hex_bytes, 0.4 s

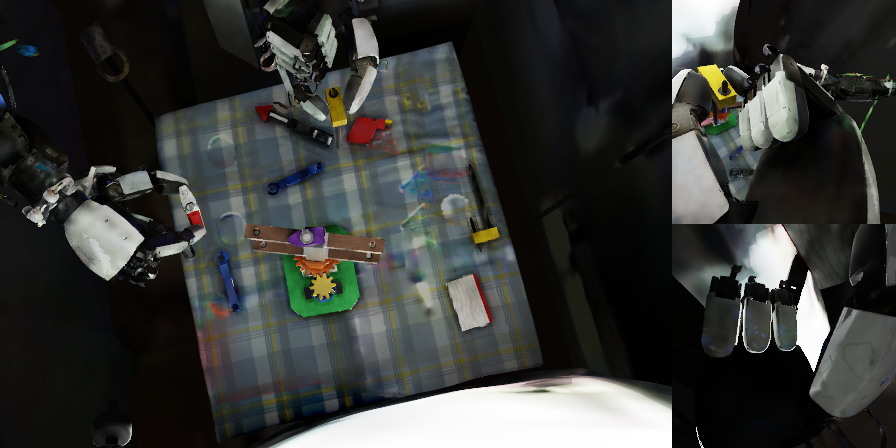R -198 948 209, 91 13 38, -39 -1 92, 46, tips 38 110 73, 40 39 80, 22 77 8, 37 76 -6, 51 75 -20. L 1 763 284, 21 50 -84, -97 1 -24, 14, tips 45 -88 66, 42 -46 68, 27 -70 9, 41 -69 -5, 55 -66 -17. Camera 1104, 0 98 20, 100 0 0

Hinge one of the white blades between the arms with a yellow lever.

8326FC83BA0767993BB32800800800800800800800800800800800800800800800800800800800800800FFF800800800800800800800800800800800800800800800
